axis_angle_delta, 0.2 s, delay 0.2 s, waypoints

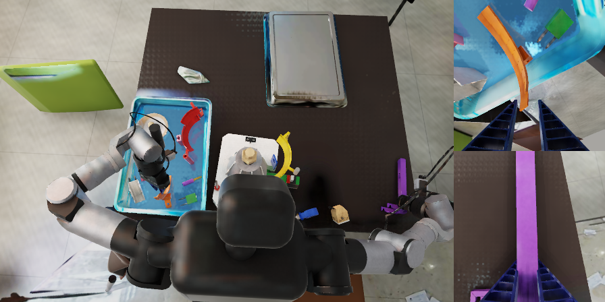R 258 -688 28, 44 -5 -90, -16 -99 -2, 22. L 227 299 169, -27 -6 -96, -48 -86 19, 28. Camera -47 22 1341, 35 2 -94, 4 -100 -1

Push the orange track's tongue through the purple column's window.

right position: -0.1 0.0 0.0; rotation: 0.68 0.44 -0.58 0.3; gripper: 0.0
left position: -0.5 0.0 -1.8; rotation: 0.69 -0.71 0.17 0.5; gripper: 2.9
